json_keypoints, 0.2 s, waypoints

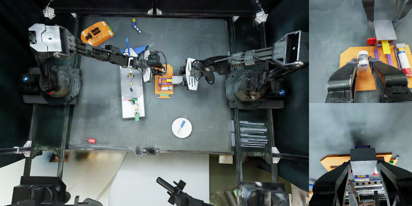R 42 -136 43, -1 40 -92, -100 -1 1, 40. L 89 -50 48, 3 -83 -56, -100 -3 -1, 18. Camera -248 -16 963, 18 0 -98, 3 -100 0
{"right": {"points": [43.0, -183.6, 153.2, 71.7, -135.4, 43.0, 12.0, -136.2, 43.3]}, "left": {"points": [85.1, 49.4, 115.7, 70.0, -50.3, 48.0, 107.9, -49.1, 48.4]}}

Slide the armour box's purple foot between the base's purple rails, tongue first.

{"right": {"points": [45.2, -184.1, 144.8, 54.1, -137.6, 34.1, 34.1, -137.7, 34.3]}, "left": {"points": [86.2, 54.1, 115.9, 81.0, -44.0, 46.3, 101.0, -43.2, 46.6]}}
